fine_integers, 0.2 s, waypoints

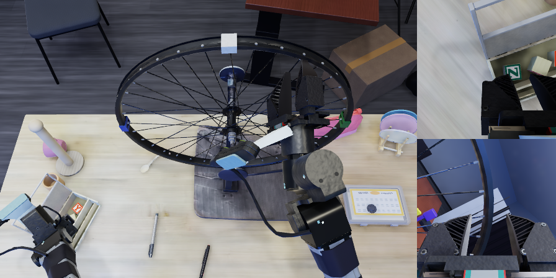R 413 -131 627, 95 4 30, -27 -35 90, 56. L 254 500 74, 35 42 -84, 76 -65 -1, 36. Camera 7 1 1117, 48 3 -88, 2 -100 -3
41341,-13116,62681,11801,8625,16524,5599,25360,50037,7419,-25405,-11688,-7530,3639

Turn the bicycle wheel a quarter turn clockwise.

41316,-13190,62640,11779,8654,16537,5592,27359,50077,17419,-26649,-7906,-8407,6536
